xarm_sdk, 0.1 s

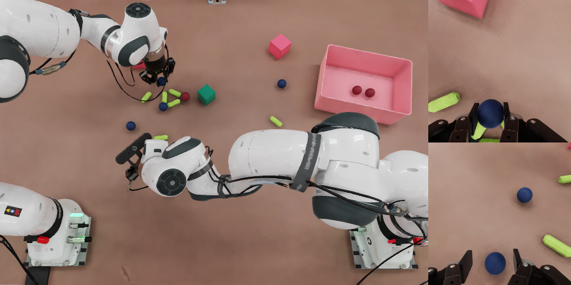R 201 271 67, 42 45 -79, 72 -69 -1, 58. L 524 221 52, -1 -1 -100, 53 -85 1, 35. Camera -107 9 1032, 36 1 -93, 1 -100 0
right.set_servo_cartesian([201.5, 271.1, 67.2, -179.6, -38.1, 45.7])
right.set_gripper_position(551)
left.set_servo_cartesian([524.4, 220.8, 51.6, 179.5, 0.6, 32.0])
left.set_gripper_position(338)

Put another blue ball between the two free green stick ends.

right.set_servo_cartesian([201.5, 271.0, 67.3, -179.6, -38.1, 45.8])
right.set_gripper_position(557)
left.set_servo_cartesian([526.7, 217.1, 36.7, 180.0, 0.2, 32.3])
left.set_gripper_position(0)
